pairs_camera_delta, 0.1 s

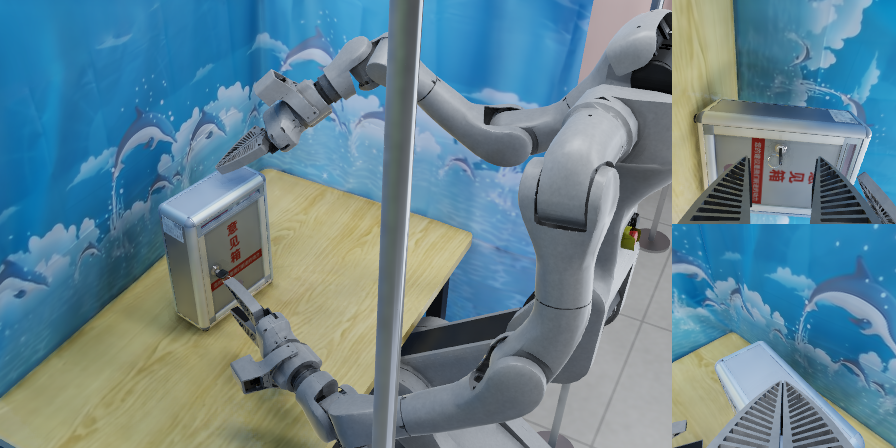R -218 -111 1621, -80 57 20, -21 -58 78, 0. L -192 142 1589, -57 -51 65, -7 -75 -66, 69. Camera 1206, 0 -80 -60

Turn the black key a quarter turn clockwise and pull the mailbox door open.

R: position x=+0 y=+0 z=+0 | L: position x=+0 y=+0 z=+0 rotation rx=+0.0 ry=+0.0 rz=-0.1 grip=-1
